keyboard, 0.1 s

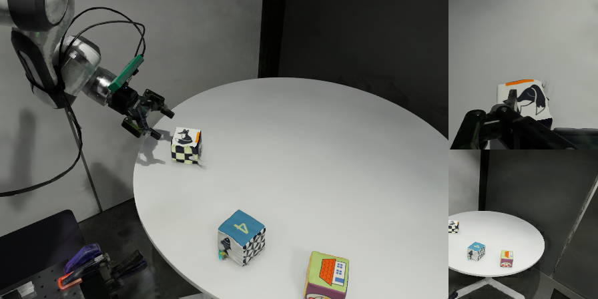R -156 610 807, 83 52 -20, -29 9 -95, 88. Camera 747, 0 65 76, 100 0 0

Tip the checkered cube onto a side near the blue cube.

> a1 f2 w2 k1 q1 l1
